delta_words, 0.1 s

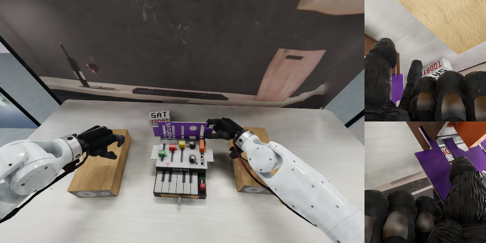R 93 495 387, -93 38 5, -7 -5 -100, 20, tips -3 -126 182, -8 -163 182, -4 -125 121, 9 -128 111, 20 -126 100. L -241 466 286, 42 91 -3, 9 -1 100, 32, tips 0 119 187, -4 168 185, 1 124 124, 13 124 111, 23 124 101. Camera 613, -1 74 67, 100 1 0

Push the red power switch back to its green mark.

R right 2 up 1 tipaway 0 open 4t501499500i500501500r500500500 L right 0 open 3t500500500i500500500
